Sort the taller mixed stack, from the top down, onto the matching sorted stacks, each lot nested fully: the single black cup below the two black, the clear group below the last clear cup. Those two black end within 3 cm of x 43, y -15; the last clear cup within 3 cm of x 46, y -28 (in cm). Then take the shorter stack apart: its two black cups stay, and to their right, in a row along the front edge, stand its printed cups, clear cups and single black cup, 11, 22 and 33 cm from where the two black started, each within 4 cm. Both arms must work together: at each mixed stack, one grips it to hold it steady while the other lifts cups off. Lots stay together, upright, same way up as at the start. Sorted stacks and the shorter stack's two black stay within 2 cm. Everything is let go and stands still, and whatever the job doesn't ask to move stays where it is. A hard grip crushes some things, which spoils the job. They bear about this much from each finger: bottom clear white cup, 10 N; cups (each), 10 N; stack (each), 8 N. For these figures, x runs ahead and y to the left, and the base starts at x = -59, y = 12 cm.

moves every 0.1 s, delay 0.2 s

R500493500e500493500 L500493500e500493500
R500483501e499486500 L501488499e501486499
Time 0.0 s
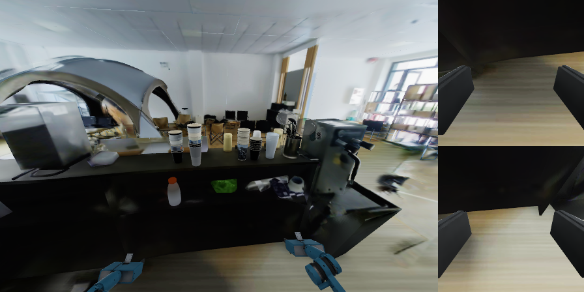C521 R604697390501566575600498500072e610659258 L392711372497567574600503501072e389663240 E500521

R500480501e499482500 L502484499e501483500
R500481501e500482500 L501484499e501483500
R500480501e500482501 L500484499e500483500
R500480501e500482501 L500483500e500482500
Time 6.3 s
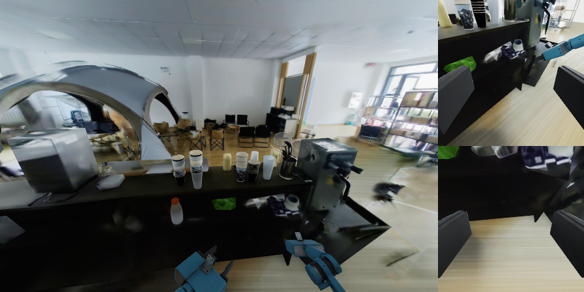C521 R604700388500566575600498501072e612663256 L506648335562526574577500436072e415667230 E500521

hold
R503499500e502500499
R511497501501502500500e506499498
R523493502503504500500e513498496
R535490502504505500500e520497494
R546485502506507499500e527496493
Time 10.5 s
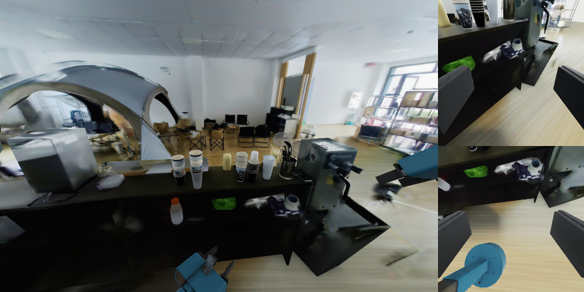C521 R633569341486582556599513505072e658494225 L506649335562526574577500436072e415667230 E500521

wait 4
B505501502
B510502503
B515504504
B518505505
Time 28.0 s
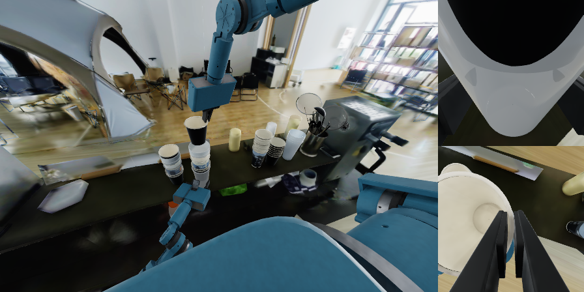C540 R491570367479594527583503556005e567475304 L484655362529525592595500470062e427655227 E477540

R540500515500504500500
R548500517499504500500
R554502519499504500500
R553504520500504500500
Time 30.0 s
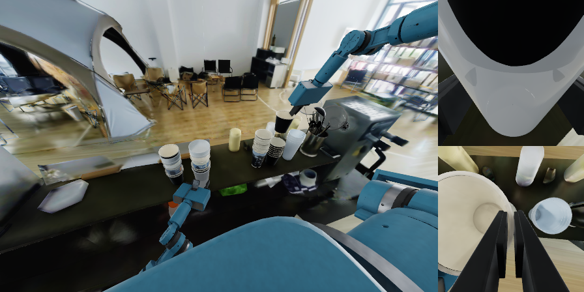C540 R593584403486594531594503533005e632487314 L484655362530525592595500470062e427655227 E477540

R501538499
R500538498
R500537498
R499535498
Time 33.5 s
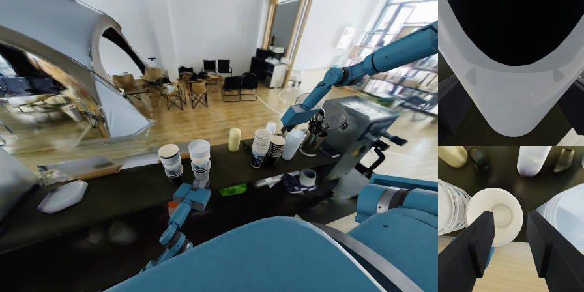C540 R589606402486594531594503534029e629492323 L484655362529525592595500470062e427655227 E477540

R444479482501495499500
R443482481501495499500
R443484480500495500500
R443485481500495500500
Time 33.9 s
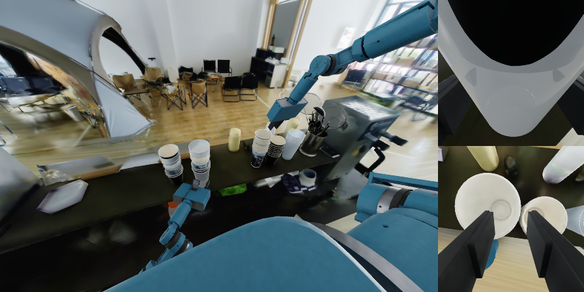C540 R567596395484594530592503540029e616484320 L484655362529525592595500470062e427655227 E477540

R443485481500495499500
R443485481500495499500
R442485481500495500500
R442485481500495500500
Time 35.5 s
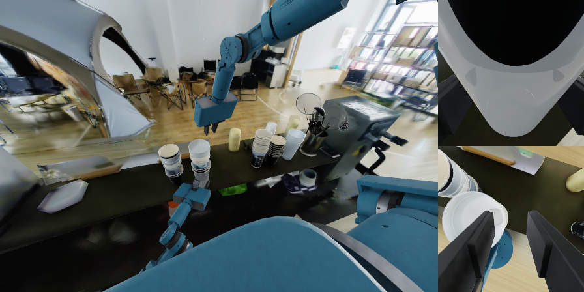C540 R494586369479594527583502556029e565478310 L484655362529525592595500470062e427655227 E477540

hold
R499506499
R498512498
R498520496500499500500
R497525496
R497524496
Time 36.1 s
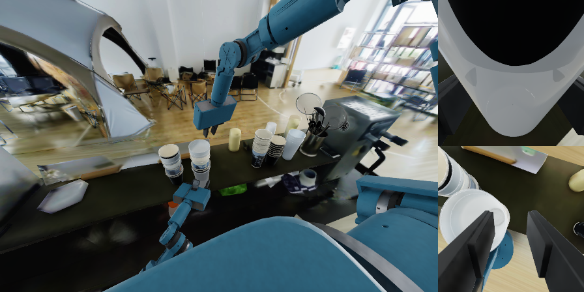C539 R490587373478594527582503556029e561477316 L481652367529525592596500470062e426652231 E477540

R497520497
R497517497
R498516498
R500508499500499500478
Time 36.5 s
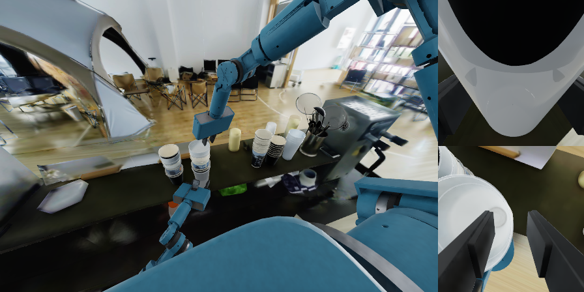C539 R489596371478594527582503557029e558479319 L481652367529525592596500470062e426652231 E477540

R500502499500499500478
R500500500500500500489
hold
hold
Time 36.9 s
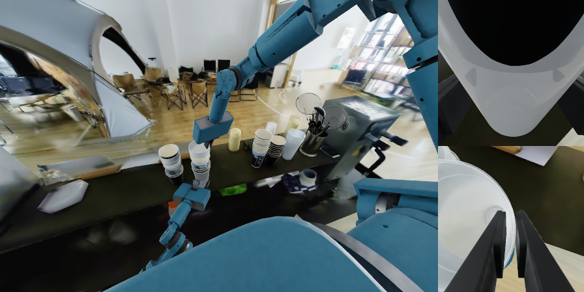C539 R489599371478594526582503557008e556481320 L481652367529525592596500470062e426652231 E477540

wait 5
R499495501
R499490502
R499485502
R499483501
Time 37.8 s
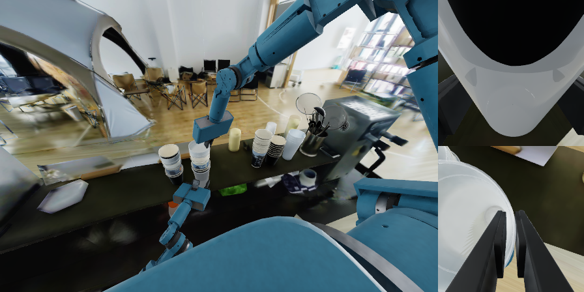C539 R489598371479594526582503557007e557480319 L481652367529525592596500470062e426652231 E477540

R499472500
R499462500
R499455501
R500452501
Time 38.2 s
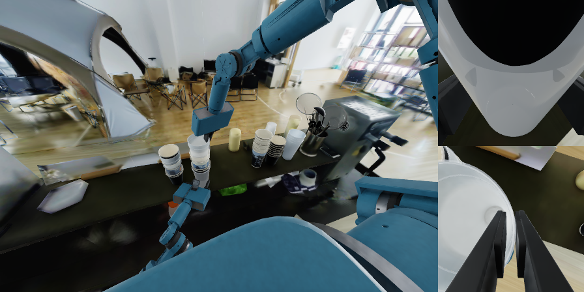C539 R489589371479594526582502557007e559478316 L481652367529525592596500470062e426652231 E477540

R499453501
R499457501
R499467501
R499478501
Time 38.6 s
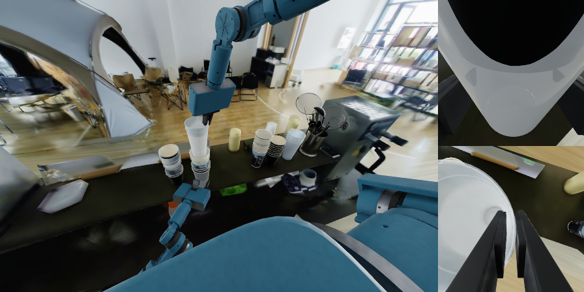C539 R489569371479594526582502557007e564474311 L481652367529525592596500470062e426652231 E477540

R500490500
R500497500
hold
hold
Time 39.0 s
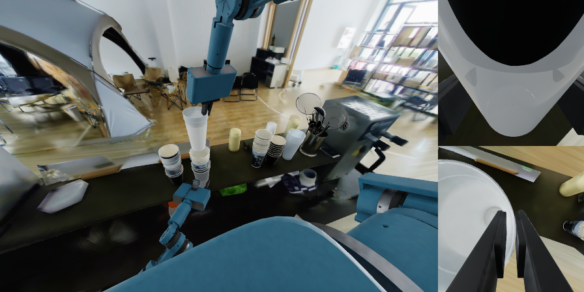C539 R488562371479594527582503557007e565472309 L481652367529525592596500470062e426652231 E477540

R507500503500501500500
R515500506
R529500510500503500500
R540500514500504500500
R547500517500505500500
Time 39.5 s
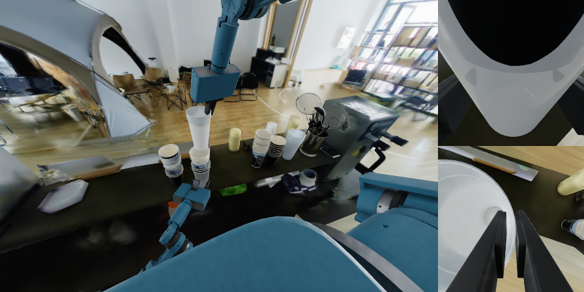C539 R493562373479594527583503556007e569472309 L481652367529525592596500470062e426652231 E477540

R553501519500506501500
R555501519500505501500
R555500519500505500500
R554500520500506500500
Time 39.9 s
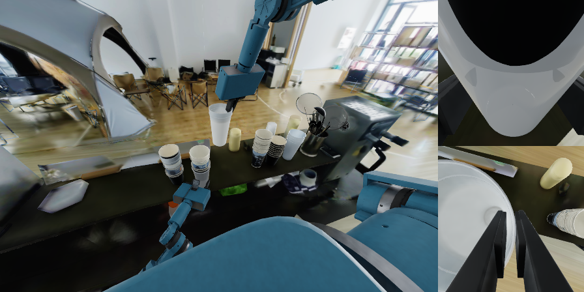C539 R514562380481594528587503550007e582470310 L481652367529525592596500470062e426652231 E477540

R553501520500505500500
R555501519500505500500
R555500519500506501500
R553500519500505501500
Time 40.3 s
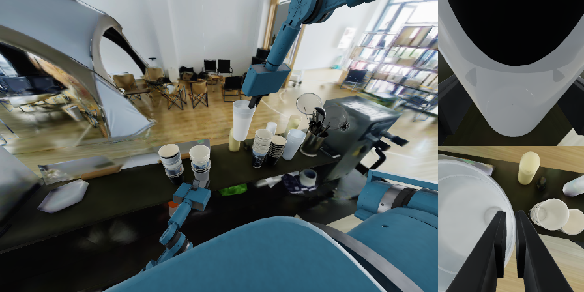C539 R537563389483594530590502543007e598471311 L481652367529525592596500470062e426652231 E477540

R553501519500505500500
R555501520500506500500
R555501519500506500500
R555501519500506500500
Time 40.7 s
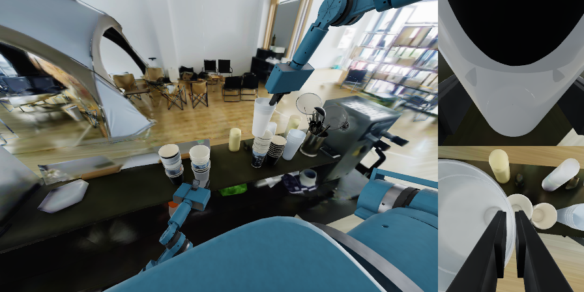C539 R561563397486594531593502536007e611473312 L481652367529525592596500470062e426652231 E477540

R553501519500506500500
R554505519500505501500
R553509519500505501500
R554513519500505500500
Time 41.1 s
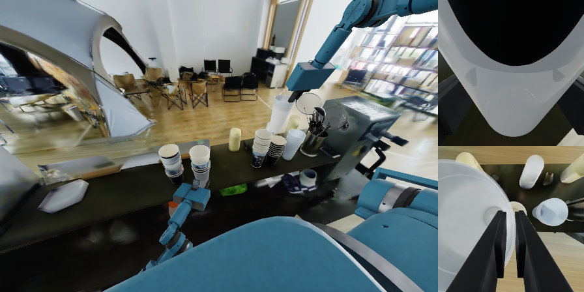C539 R584564406488594532596502528007e623478313 L481652367529525592596500470062e426652231 E477540

R553515519500505500500
R551517518500506500500
R550519517500506500500
R535524512500503500500
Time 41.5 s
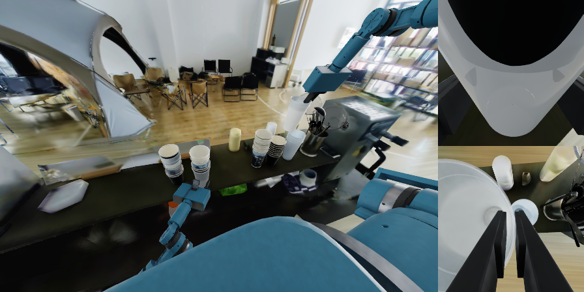C539 R607569414491594533598502521007e633484316 L481652367529525592596500470062e426652231 E477540

R524531508500502500500
R512535503
R504537500
R501538499
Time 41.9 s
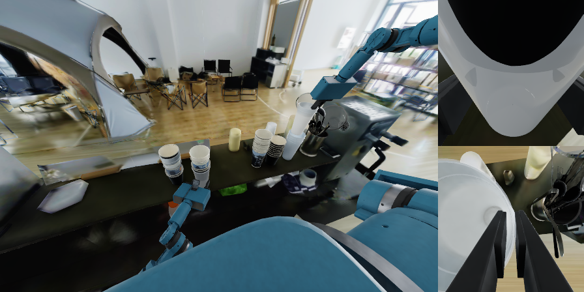C539 R621580419492594534599502516007e640491321 L481652367529525592596500470062e426652231 E477540

R500538499
R500535499
R500533499
R501526498
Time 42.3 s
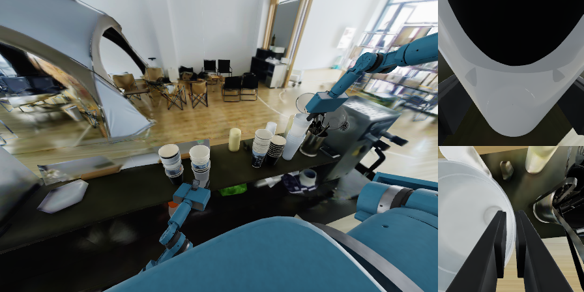C539 R621596419492594534599502517007e642495324 L481652367529525592596500470062e426652231 E477540

R501517498
R500514500
R500513500
R500507499
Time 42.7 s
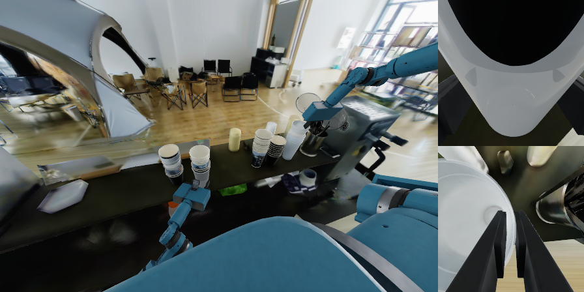C539 R621606419493594534599502517007e643499328 L481652367529525592596500470062e426652231 E477540

hold
hold
hold
R500500500500500500517
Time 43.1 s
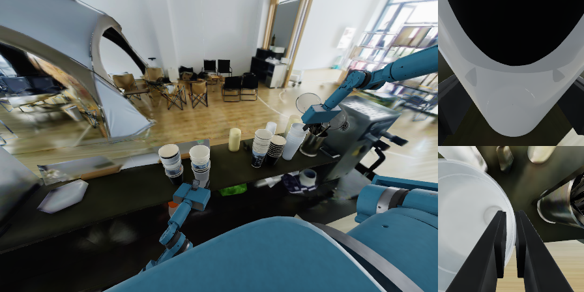C539 R621609419493594534599502517007e643500329 L481652367529525592596500470062e426652231 E477540

R500500501500500500517
R500500500500500500508
hold
hold
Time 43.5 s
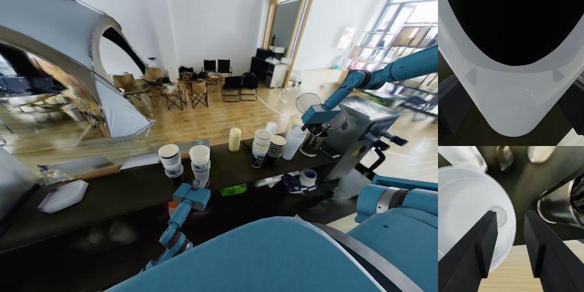C539 R621609419493594534599502517023e643500329 L481652367529525592596500470062e426652231 E477540

hold
R500494500
R500487500
R500478501
R500471501
R500475501
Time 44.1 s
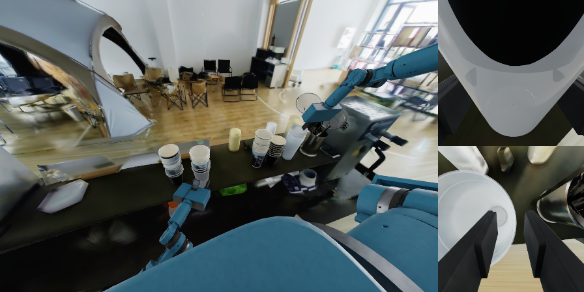C539 R621605418493594533599502517023e643499328 L481652367529525592596500470062e426652231 E477540

R500483501
R500491501
R500497501
hold
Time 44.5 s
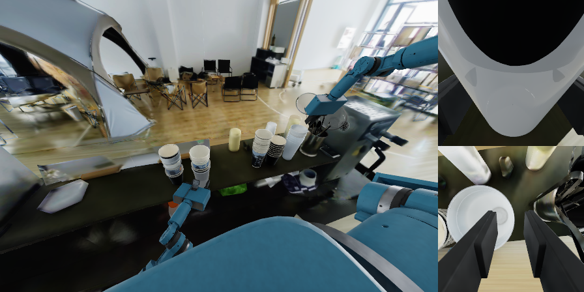C539 R622597419493594534599502517023e642496325 L481652367529525592596500470062e426652231 E477540

hold
R492499497500499500506
R484498494499498500506
R473497491500497500500
R465496489500497500500
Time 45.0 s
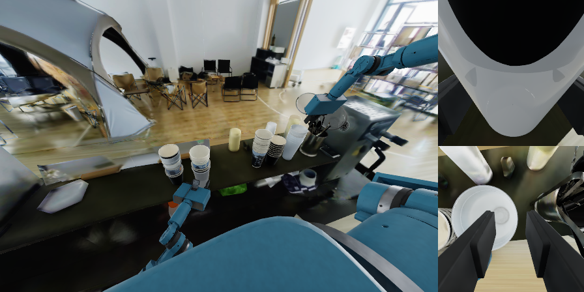C539 R620596418492594533598502517028e641495325 L481652367529525592596500470062e426652231 E477540

R454494485500495500500
R445494482500494500500
R442494481500494500500
R442494481500494500500
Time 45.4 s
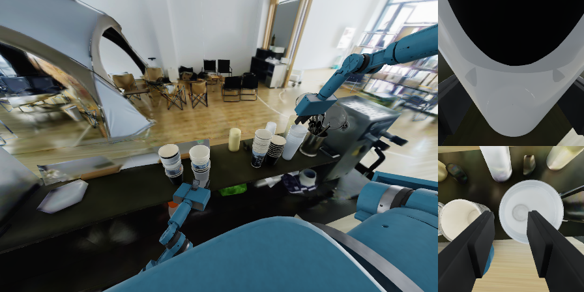C539 R602595412490594532597502523029e634489324 L481652367529525592596500470062e426652231 E477540

R441493480500494500500
R441493480500494499500
R441494480500494499500
R442495480500493500500
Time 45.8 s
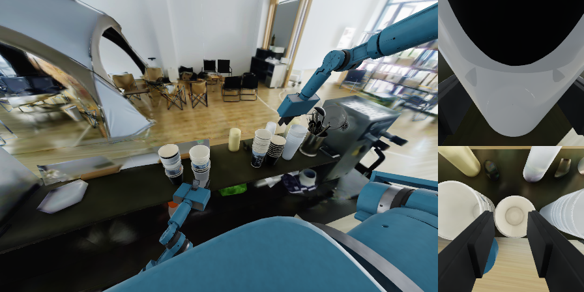C539 R577591404487594532595503531029e621482323 L481652367529525592596500470062e426652231 E477540

R442494481500493500500
R442494481500494500500
R441495480500494500500
R443495481500494500500
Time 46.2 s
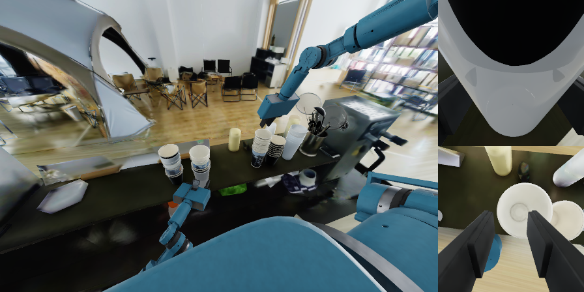C539 R552589396484594531592503540029e605477323 L481652367529525592596500470062e426652231 E477540

R441494480500494499500
R443494480500494499500
R443495481500494500500
R441495481500494500500
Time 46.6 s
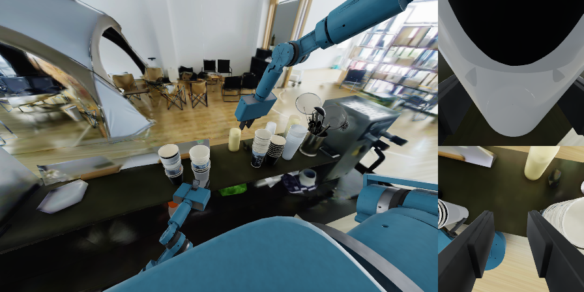C539 R527586387481594529588503548029e588475322 L481652367529525592596500470062e426652231 E477540

R448497482500494500500
R454498483500494500500
R463507484500496500500
R469517484
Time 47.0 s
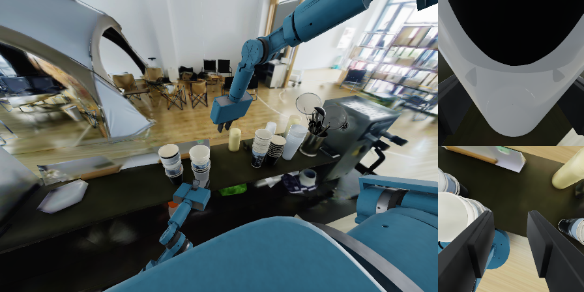C539 R503584379479594527583503555029e573476320 L481652367529525592596500470062e426652231 E477540

R480517487
R488513492
R494507496
R499502498
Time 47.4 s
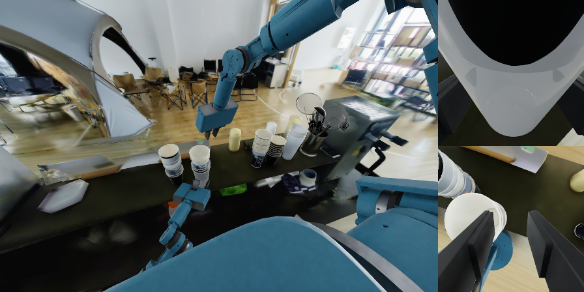C539 R492590374478594527582503557029e563478319 L481652367529525592596500470062e426652231 E477540

hold
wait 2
R499508500
R497515499
R497522498
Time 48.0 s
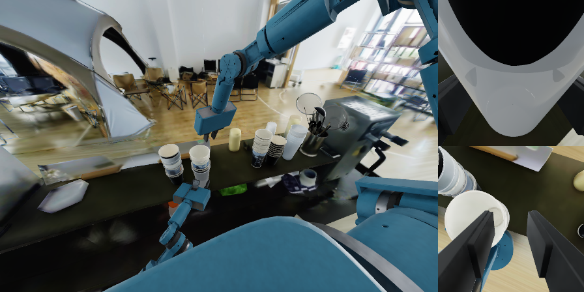C539 R491591373478594527582503557029e561478319 L481652367529525592596500470062e426652231 E477540

R497527498500501499500
R497527497
R497524497
R498521497
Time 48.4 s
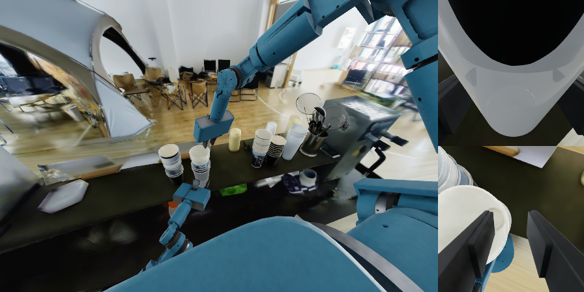C539 R489601372478594527583503556029e557482322 L481652367529525592596500470062e426652231 E477540

R498518497
R499509499500500500478
R500502500500500500478
R500500500500500500489
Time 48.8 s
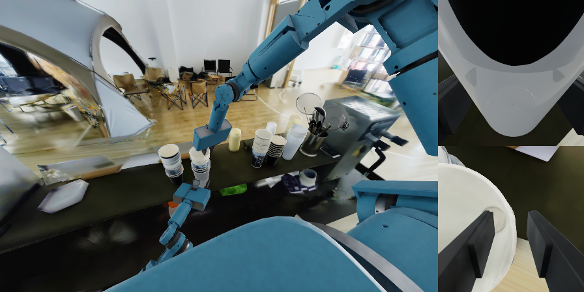C539 R488609371479594527583503556023e552485324 L481652367529525592596500470062e426652231 E477540

hold
hold
hold
hold
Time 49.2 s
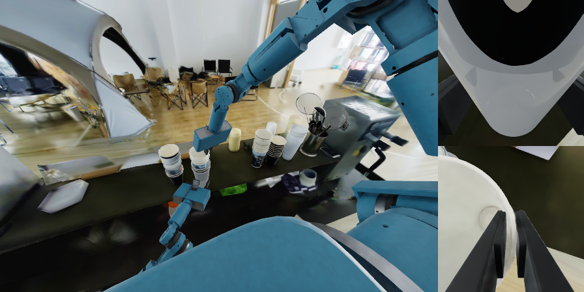C539 R488610371479594527583503556007e552485324 L481652367529525592596500470062e426652231 E477540

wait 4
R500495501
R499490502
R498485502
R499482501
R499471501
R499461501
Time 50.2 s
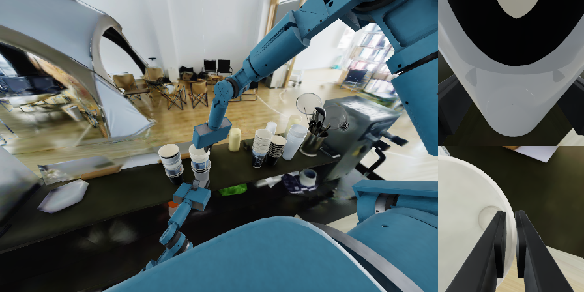C539 R488605372479594527583503556007e554483323 L481652367529525592596500470062e426652231 E477540

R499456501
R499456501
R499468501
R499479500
